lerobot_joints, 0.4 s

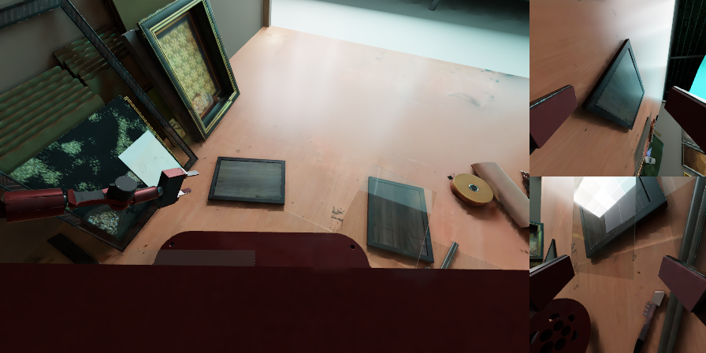R joints 114 -9 -29 99 -86 -49 35, 224 -589 106, 68 20 -70, -43 -67 -61, 92. L joints -141 -53 9 77 37 -10 -11, 595 308 122, 63 -53 -57, 38 -43 82, 92. Torso joints 15. Base. Camera 95 0 908, 56 -1 -83, 1 -100 1
{"right_j1.pos": 114.3, "right_j2.pos": -9.4, "right_j3.pos": -29.1, "right_j4.pos": 98.6, "right_j5.pos": -85.8, "right_j6.pos": -48.8, "right_j7.pos": 34.7, "right_grip.pos": 100, "left_j1.pos": -140.7, "left_j2.pos": -52.7, "left_j3.pos": 9.0, "left_j4.pos": 77.3, "left_j5.pos": 37.0, "left_j6.pos": -10.5, "left_j7.pos": -10.5, "left_grip.pos": 100, "t1.pos": 15.0, "forward.pos": 0.0, "left.pos": 0.0, "turn_left.pos": 0.0}

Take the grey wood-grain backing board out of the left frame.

{"right_j1.pos": 114.3, "right_j2.pos": -9.4, "right_j3.pos": -29.1, "right_j4.pos": 98.6, "right_j5.pos": -85.8, "right_j6.pos": -48.8, "right_j7.pos": 34.7, "right_grip.pos": 100, "left_j1.pos": -138.1, "left_j2.pos": -63.8, "left_j3.pos": 12.9, "left_j4.pos": 69.0, "left_j5.pos": 35.6, "left_j6.pos": -29.9, "left_j7.pos": -22.0, "left_grip.pos": 100, "t1.pos": 15.0, "forward.pos": 0.0, "left.pos": 0.0, "turn_left.pos": 0.0}
